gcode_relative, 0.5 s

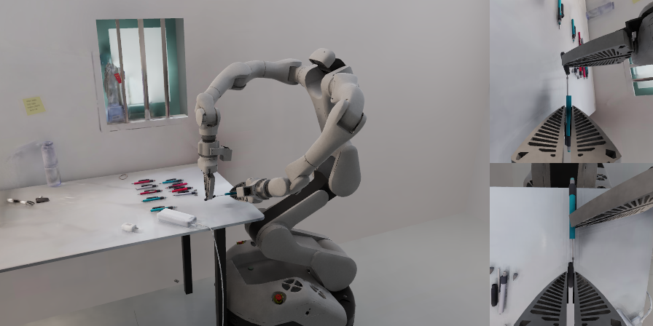R 529 44 49, 3 1 -100, -8 100 0, 9. L 426 50 46, 33 -86 -39, -3 -42 91, 9. Camera 975 1682 810, -32 -88 -34, -94 35 0

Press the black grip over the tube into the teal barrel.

T1 G91 G1 X0.0 Y0.0 Z0.0 A0.0 B0.0 C0.0 S0.0
T2 G91 G1 X7.0 Y-0.3 Z0.1 A0.0 B0.0 C0.0 S0.0
